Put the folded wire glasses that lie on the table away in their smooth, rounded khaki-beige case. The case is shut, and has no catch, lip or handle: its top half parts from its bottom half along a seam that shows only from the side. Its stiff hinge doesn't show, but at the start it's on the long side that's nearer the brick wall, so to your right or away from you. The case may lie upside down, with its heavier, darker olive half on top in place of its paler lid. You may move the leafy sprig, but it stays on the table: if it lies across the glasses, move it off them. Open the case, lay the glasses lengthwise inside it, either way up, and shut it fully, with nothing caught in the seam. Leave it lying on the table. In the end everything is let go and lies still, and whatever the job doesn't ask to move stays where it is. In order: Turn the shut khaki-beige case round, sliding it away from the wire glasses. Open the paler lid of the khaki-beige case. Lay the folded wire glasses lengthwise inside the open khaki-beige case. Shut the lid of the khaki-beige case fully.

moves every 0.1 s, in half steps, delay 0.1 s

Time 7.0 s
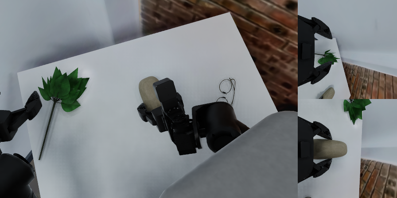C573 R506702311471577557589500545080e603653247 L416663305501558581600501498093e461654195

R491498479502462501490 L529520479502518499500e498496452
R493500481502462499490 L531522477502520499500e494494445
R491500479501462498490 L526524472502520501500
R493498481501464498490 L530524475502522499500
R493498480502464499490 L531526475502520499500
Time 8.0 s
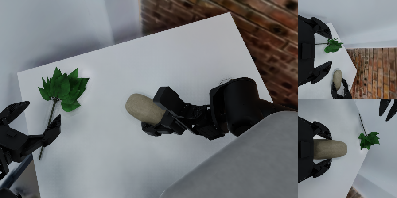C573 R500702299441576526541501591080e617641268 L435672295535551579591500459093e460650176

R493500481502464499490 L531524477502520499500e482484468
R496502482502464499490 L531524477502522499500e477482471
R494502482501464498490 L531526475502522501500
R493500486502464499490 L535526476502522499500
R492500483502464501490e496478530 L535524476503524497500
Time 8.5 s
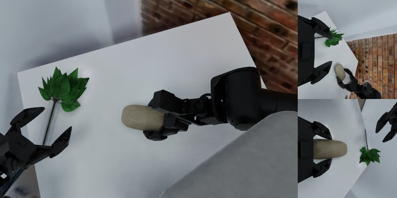C573 R498702293436577505509500600080e618634279 L444677290550547572581502442093e457647171

R494502482500464500490e493482527 L535524476502522499500
R494502482501464498490 L535526478502522499500
R494502484502464499490 L537524479502524499500
R493504488502472501490 L534524480502522499500
R496510491500480500490 L536522483505522497500
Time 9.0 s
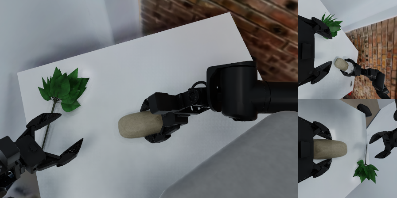C573 R496702288437576485477500597080e616629285 L453682285565544562567504426093e455647171

R498514493501490498490 L537526485505522497500
R499518498 L536530489504522499500
R499510498500498500514 L539530494504522499500
R501504498500500500513 L541532494502524499500
R500500500500500500512 L540534496502524499500
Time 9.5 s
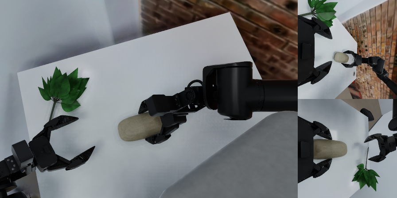C573 R495704287438577483473500596087e616628286 L463689282577541549551506414093e453647175

R502502499498500499506 L539536500504522499500
R514492502501500513500 L539536500504520499500
R523482506502498523500 L535532501502518499500e482500530
R535492507501500519500 L528524503502514499500e481498526
R522498504502500509500 L513514499500508500500
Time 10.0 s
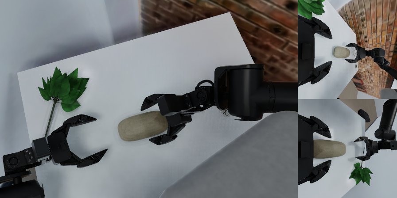C573 R498701288429568483472495596093e622626284 L472697282585538537536510407093e450649183

R516498502502500509500 L512512501500506500500
R512490501501500513500 L512512501500508500500
R519500505500502508500 L514512502501508498500
R515498506500502506500 L512510501502506499500
R511496505502500507500 L512510501e485496508
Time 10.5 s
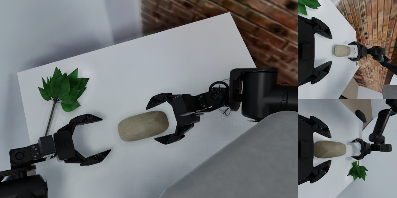C573 R501699288423562483472492596093e628625280 L475699281587538532530510405093e449649186

R511498505502500509500 L512510501500506500500e483494508
R514498504500500508500e515502483 L509510496499508502500
R514500504501500504500 L508506502
R508500502 L504506501
R504502501
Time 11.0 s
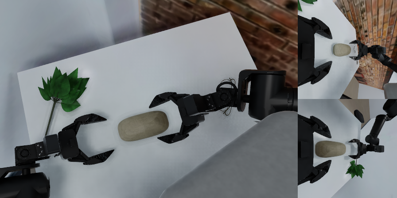C573 R503698289420557483472489595093e631624278 L477701282588538529527511404093e447648188

hold
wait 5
L512504503
L523510508
L534514511
L534514511
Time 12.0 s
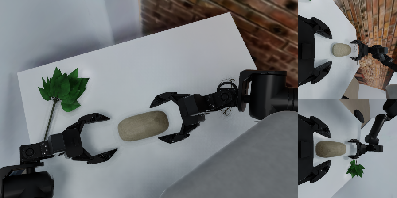C573 R503698289420557483472489595093e631624278 L481703283588538529527511404093e449649189

L527510507
L521508506
L519508507
L517508505
L514506504
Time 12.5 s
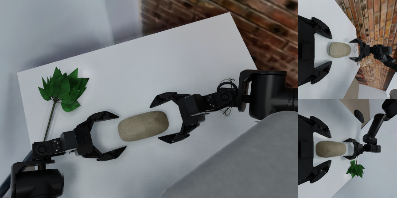C573 R503698289420557483472489595093e631624278 L486706285588538529527511404093e451651191

L510504503
L509502505
L510504503
L512506503
L510504503
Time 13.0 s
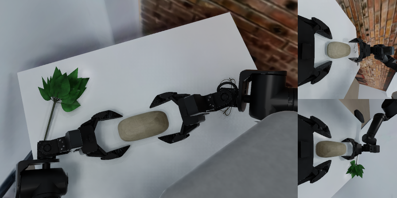C573 R503698289420557483472489595093e631624278 L489707286588538529527511404093e453651191

L506502502501500498462
L502500501501500498462
L500500500500500500467
L500498500500500500483
L500498500500500500483
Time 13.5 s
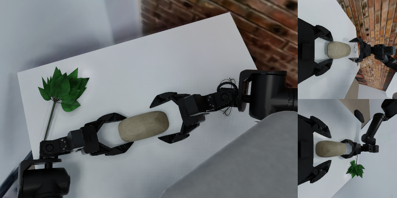C573 R503698289420557483472489595093e631625278 L490707286588537529527511404073e453651192

L500498500500500500483
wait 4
R494506498
R488512497
R481514493
R479514492498498501500
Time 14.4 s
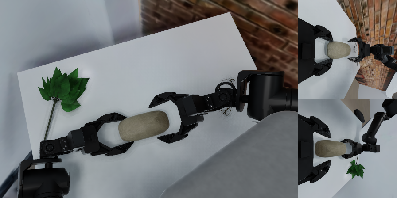C573 R501700289420557484472489595093e630626278 L490707286588537529527511404073e453651192

R487510494498498499468
R497504497500498500468
R498500499500500500473
R498500499500500500484
R499500498500500500484
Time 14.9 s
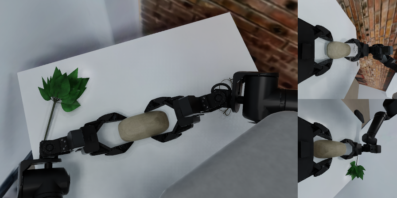C573 R500701288420557482472489595077e627627279 L490707286588537529527511404073e453651192

R499502498500500500484
R498496499485500496490
R498490499468500489490
R499486502462500488490
R499486504464500488490
R497486505463500490490
R497486505463500490490
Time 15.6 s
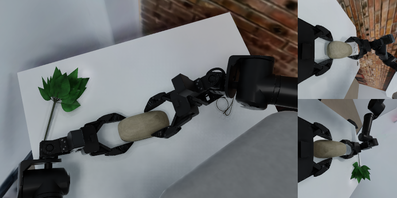C573 R500698289425556464472523593077e622627283 L490707286588538529527510404073e453651191

R496488507462500488490
R496488507462500488490
R495488509464500488490e455512513
R495488509464500488490e453512512
R495490509461502490490
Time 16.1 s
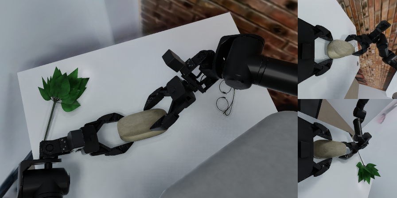C573 R499694290431548446476556580077e611628288 L490707286588538529527511404073e453651191

R495490511461502490490
R495492511462502488490
R495492511462500488490
R495494511464500488490
R495496511466500489490
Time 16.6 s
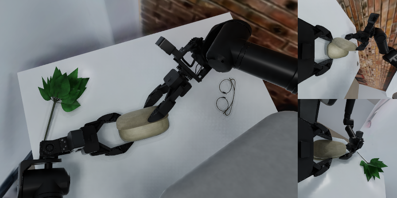C573 R499692293435533432483581556077e598628292 L490707286588538529527511404073e453651192

R496498507475500491490
R497502503491500495516
R498502499498500499516
R501502498500500500514
R501500498500500500506
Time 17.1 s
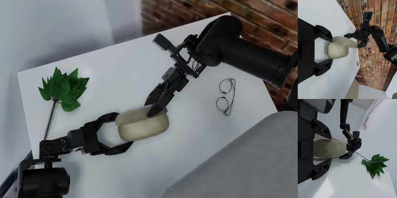C573 R498692294436528429486587547091e590628294 L490707286588537530528511404073e453651192

hold
hold
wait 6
R498500499510500503500
R499500498518498503500
R497494495528496505500
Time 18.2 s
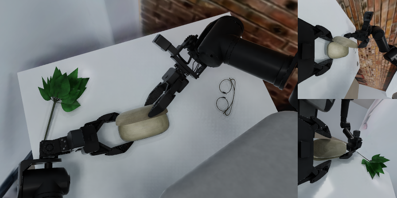C573 R498692294436532430486584552093e594628294 L490707286588537529527511404073e453651192

R495494495535494507500
R495494495539492508500
R495496495539492508500
R495496497537494508500
R496498501537496508500
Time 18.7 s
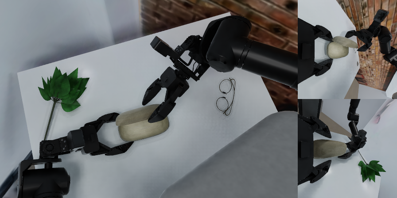C573 R497692293437551442479561576093e604626293 L490707286588537529527511404073e453651192

R497500505537494508500
R498500506538494506500
R495500509538496506500e525504486
R494498513535496507500e523506485
R488490530531498508500
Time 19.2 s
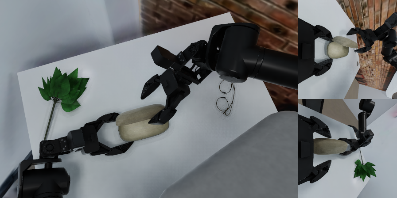C573 R496693296435565460473530592093e611625291 L490707286588537529527511404073e453651192

R483482547531498508500
R480480559533498507500
R481480561534498503500
R482490559527498499500
R480498559518498494500
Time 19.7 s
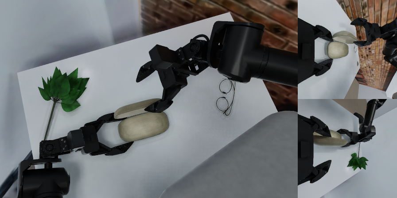C573 R493689311434571478472503596093e613623292 L490707286588538529527511404073e453651192

R497490532509500496500
R517476507e518496496
R538460504e535490493
R544448512
R546470512500516500500
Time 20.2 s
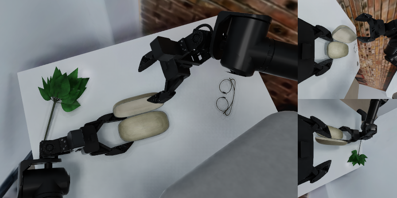C573 R498682315435573481472500596093e615622292 L490707286588538529527511404073e453651192

R545498504501532498500
R547516488497536495500
R545512487497536497500
R544510491499536498494
R546512490499536498494
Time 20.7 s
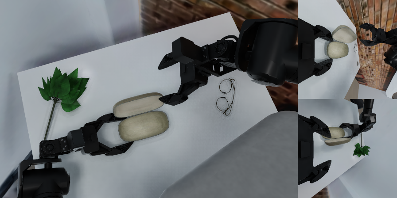C573 R509684316434575503504501600092e626623283 L490707286588538529527511404073e453651192

R544512489499536498493
R546514492497536495500e520536441
R546512492497536497500e513540437
R540510490498538499500
R544514489499538498500
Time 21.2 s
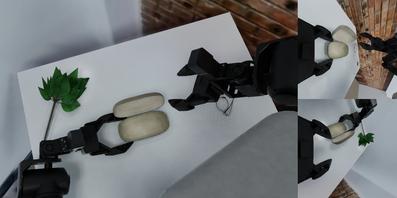C573 R522687315441577524538500592085e632630270 L490707286588538529527511404073e453651192

R542514489497536497500
R544514489497536497494
R544512491498538499494
R544514489498538499493
R542514491496538499500
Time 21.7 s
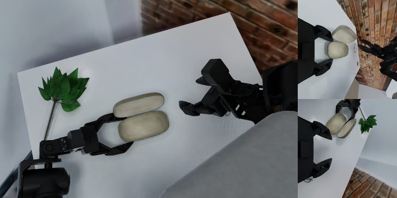C573 R534690314455579542567499574079e632637253 L490707286588537529527511404072e453651192

R542512491496538499500
R541512492499538498500
R542514491499538498495
R540512490498538499495
R542512491498538499494
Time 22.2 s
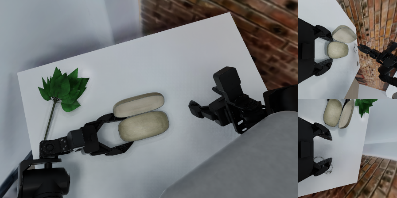C573 R546693312475581553588497547074e629642236 L490707286588537529527511404072e453651192

R542514491498538499500e467516429
R544514491498538499500e461516429
R544512491498540499500
R541512494499536498500
R533510494499530498500
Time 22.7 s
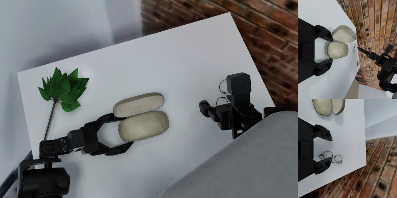C573 R558696310496582558599495515070e622645222 L490707286588537529527511404072e453651192

R528510495500524500500
R513506497500514500500
R511506497498512499494
R511504499500512500494
R513504499500512500495
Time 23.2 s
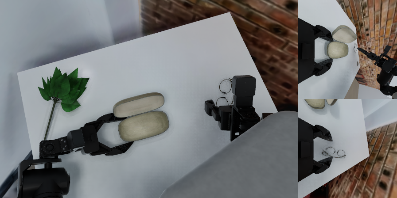C573 R563697310505582558600494500066e617646216 L490707286588537529527511404072e453651192

R513506497500512500500
R511504499500512500500
R511506497498510499500e501500498
R509504498500510500500e502498501
R506502500
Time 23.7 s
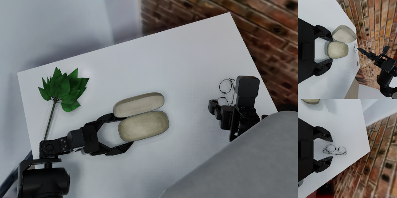C573 R566698309511582557599493491065e616646214 L490707286588537529527511404072e453651192

hold
hold
hold
hold
hold
hold
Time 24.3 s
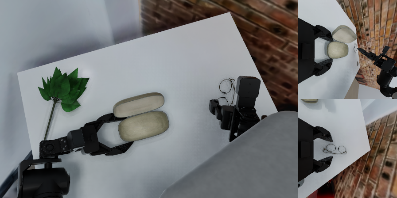C573 R566698309512582557599493490065e617646214 L490707286588537529527511404072e453651192

R501516498
R501532496
R500540494
R499538496
R499530498
R501524498
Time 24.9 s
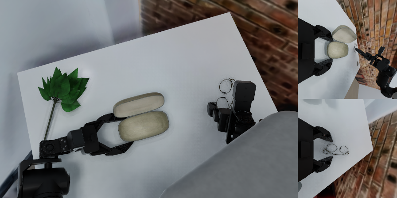C573 R566707309512581557599493490065e617645213 L490707286588537529527511404072e453651192

R501518498e514498510
R501516498e515498512
R498508499498500499475
R499506498498500499475
R503506497498500499480
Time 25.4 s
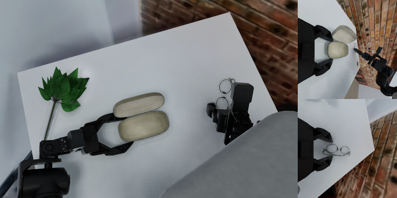C573 R565708309511581557599494490048e619645215 L490707286588537529527511404072e453651192

R507508496499500498492
R507508496499500498492
R507508496499500498492
R507508496
R507506496
R507508496
R507508496
R507508496
R507506496
R507498496e511496507
R507490496e511496507
R501474498
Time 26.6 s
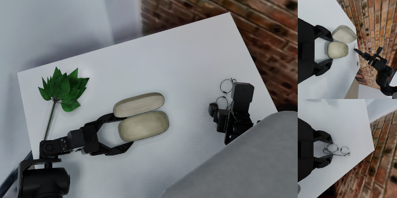C573 R566708309512582556599493489048e619645215 L490707286588537529527511404072e453651192

R498460499
R499446502
R499438504
R498460506
R498484506e487504494
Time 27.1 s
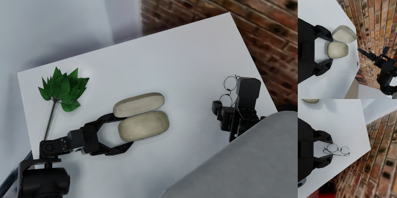C573 R566697309512582557599493489048e620645216 L490707286588537529527511404072e453651192

Re488504493
hold
hold
hold
hold
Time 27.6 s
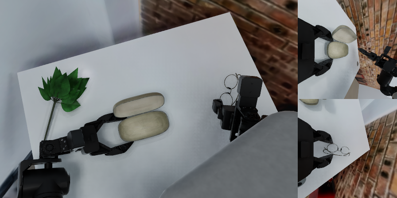C573 R566696309512582557599493489048e619645216 L490707286588537529527511404072e453651192

R494500498500490500490
R490498497501480498490
R490496497499470496490
R485496496499464496490
R485494500503464497490e536484522
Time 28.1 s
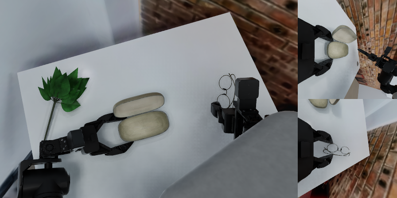C573 R563696308502582557599491510048e625643220 L490707286588537529527511404072e453651192

R484494498501464496490e533484523
R488494497502464494490
R485492500503462497490
R486494498502462494490
R486494498502462494490
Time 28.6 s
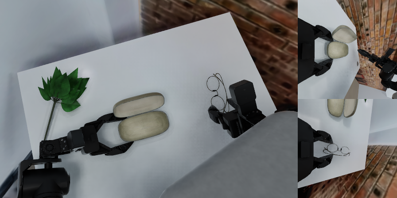C573 R559695306485582556590488543048e636637229 L490707286588537529527511404072e453651192

R482494497501462496490
R486496496502462494490
R485496496502462494490
R485494496503462495490e527466547
R482494497503462497490
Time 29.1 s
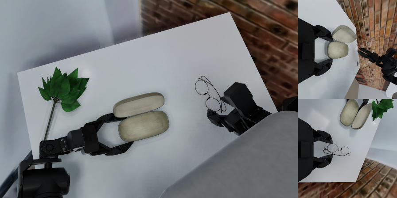C573 R554694305469582548569485571048e644628242 L490707286588537529527511404072e453651192

R483496495501464496490
R484494498501464496490
R482492497501462496490
R482494499503462497490
R480494499503462497490
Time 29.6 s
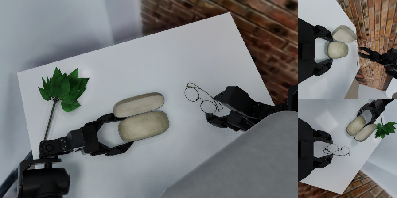C573 R549693303457583535540483590048e649618254 L490707286588537529527511404072e453651192

R483496495501462496490
R482494497501464496490
R484494498503464497490
R482494499503462497490
R484498498501462496490
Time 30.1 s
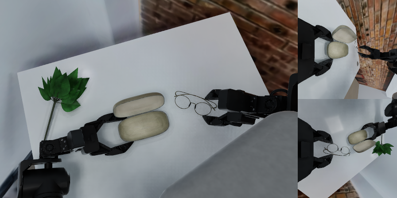C573 R545692301451585519506481598048e650611264 L490707286588537529527511404072e453651192

R482496497501464498490
R484496498501464496490
R484496498501464496490
R478496496502464499490
R478496496502464499490
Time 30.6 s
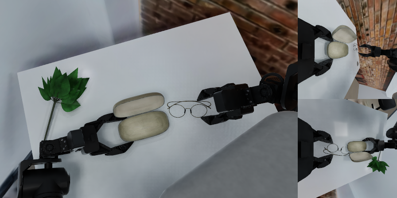C573 R540691300450586503473481594048e647610270 L490707286588537529527511404072e453651192

R469500494501470498490
R458500493501474498490
R440502484500480500490
R432504484502486501490
R429508479500492500490
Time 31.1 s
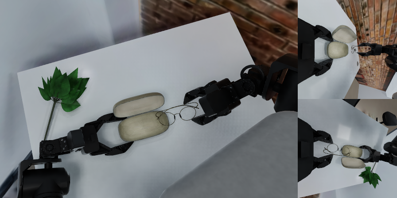C573 R529692297452587492453481586048e639618275 L490707286588537529527511404072e453651192

R429508479
R441506482
R441508482e444544508
R436512483e436546506
R442510478
